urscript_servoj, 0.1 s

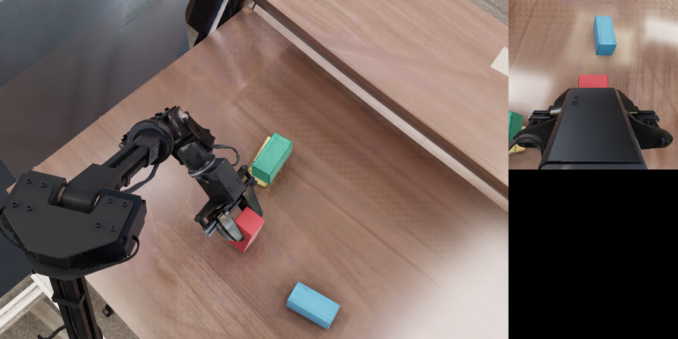R joints 34 13 29 -40 77 129, 252 48 59, 5 -71 -70, -97 -21 14, 29. Camera 52 -195 829, 30 34 -89, 74 -67 0
servoj([0.5906, 0.2218, 0.5087, -0.6968, 1.3492, 2.2438])
rq_move(111)

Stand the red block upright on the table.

servoj([0.6100, 0.2679, 0.5224, -0.7512, 1.3985, 2.4268])
rq_move(164)
